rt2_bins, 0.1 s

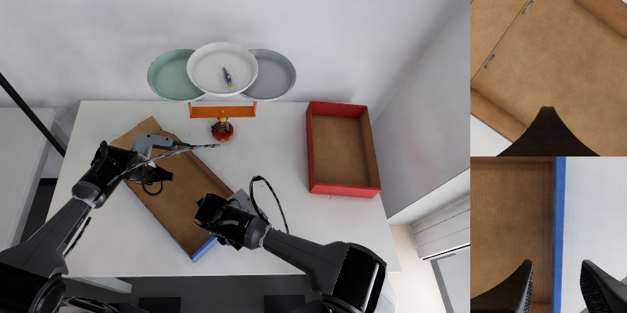R 205 14 100, 16 -1 -99, -73 -68 -11, 40. L 330 197 128, 30 -6 -95, -16 -99 1, 0. Camera -3 1 850, 48 -3 -87, 1 -100 3

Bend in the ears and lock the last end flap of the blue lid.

0 128 128 128 128 128 128 146 128 128 128 128 128 128 255
